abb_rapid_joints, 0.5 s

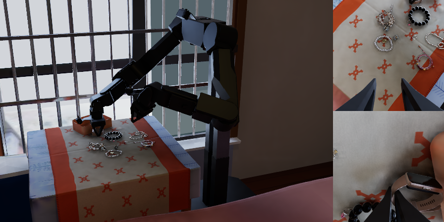R joints -47 10 66 -50 -60 -37 71, 625 -111 14, -1 -1 -100, -1 -100 1, 4. L joints 17 -38 -21 108 50 -21 -76, 507 193 193, 33 -40 -85, -77 -64 0, 38. Torso joints 40. Base. Camera 914 1697 795, -32 -88 -34, -94 34 0
T_ROB_R: MoveAbsJ [-47.2,9.7,65.9,-50.4,-59.9,-36.7,70.7], vmax, fine, tool0;
T_ROB_R: g_MoveTo 4.4;
T_ROB_L: MoveAbsJ [16.9,-37.8,-20.9,107.6,49.6,-21.0,-76.4], vmax, fine, tool0;
T_ROB_L: g_MoveTo 37.6;
Set_torso [40.0];
Set_base [0.0,0.0,0.0];

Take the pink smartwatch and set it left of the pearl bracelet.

T_ROB_R: MoveAbsJ [-48.5,9.8,66.5,-52.9,-60.0,-39.9,74.2], vmax, fine, tool0;
T_ROB_R: g_MoveTo 0.5;
T_ROB_L: MoveAbsJ [16.9,-37.8,-20.9,104.9,51.4,-27.3,-69.5], vmax, fine, tool0;
T_ROB_L: g_MoveTo 37.3;
